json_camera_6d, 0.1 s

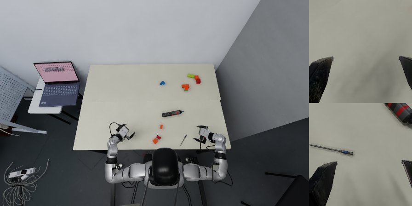R 297 210 1015, -66 -6 75, 37 -90 25, 82. L -179 187 1027, 51 -38 77, 72 68 -14, 82. Camera 1114, -2 -40 -92
{"right": {"position": [0.297, 0.210, 1.015], "rotation": [-0.654, -0.437, -0.618, 0.367, -0.897, 0.247], "gripper": 0.082}, "left": {"position": [-0.179, 0.187, 1.027], "rotation": [0.471, -0.629, -0.618, 0.722, 0.678, -0.139], "gripper": 0.082}}

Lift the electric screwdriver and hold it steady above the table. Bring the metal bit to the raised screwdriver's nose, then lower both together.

{"right": {"position": [0.296, 0.213, 1.015], "rotation": [-0.674, -0.418, -0.608, 0.335, -0.908, 0.253], "gripper": 0.042}, "left": {"position": [-0.173, 0.182, 1.031], "rotation": [0.482, -0.621, -0.618, 0.710, 0.690, -0.138], "gripper": 0.050}}
